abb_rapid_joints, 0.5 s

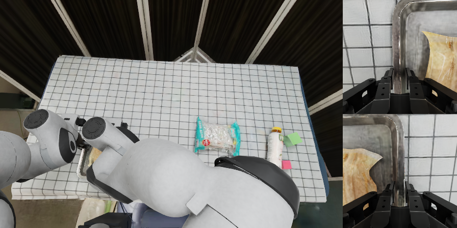R joints 41 28 10 -121 -9 149 15, 359 199 43, 0 0 -100, -5 -100 0, 17. L joints -1 10 16 -155 -10 162 -18, 369 368 30, -5 -2 -100, -5 -100 2, 20. Camera 210 -6 865, 37 -2 -93, 2 -100 3
T_ROB_R: MoveAbsJ [40.7,28.1,10.3,-121.4,-9.2,148.6,15.3], vmax, fine, tool0;
T_ROB_R: g_MoveTo 16.8;
T_ROB_L: MoveAbsJ [-0.7,10.3,16.4,-155.3,-9.5,162.2,-17.9], vmax, fine, tool0;
T_ROB_L: g_MoveTo 19.8;

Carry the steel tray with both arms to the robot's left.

T_ROB_R: MoveAbsJ [40.9,30.2,9.9,-119.8,-9.9,149.1,15.8], vmax, fine, tool0;
T_ROB_R: g_MoveTo 43.9;
T_ROB_L: MoveAbsJ [-0.2,10.8,15.9,-155.1,-10.5,165.4,-16.2], vmax, fine, tool0;
T_ROB_L: g_MoveTo 43.8;
